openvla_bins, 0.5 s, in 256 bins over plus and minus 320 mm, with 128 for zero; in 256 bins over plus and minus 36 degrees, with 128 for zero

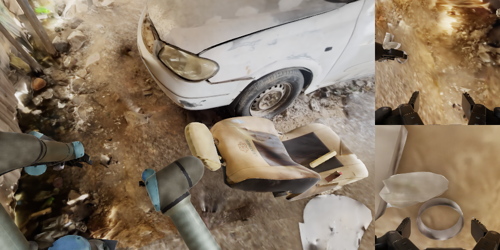R -244 397 1339, -14 42 90, -98 8 -19, 87. L -571 221 1128, 40 52 76, -91 32 26, 64. Camera 1171, 0 -63 -78

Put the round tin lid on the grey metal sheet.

128 128 129 128 128 128 139 128 128 128 128 128 128 187
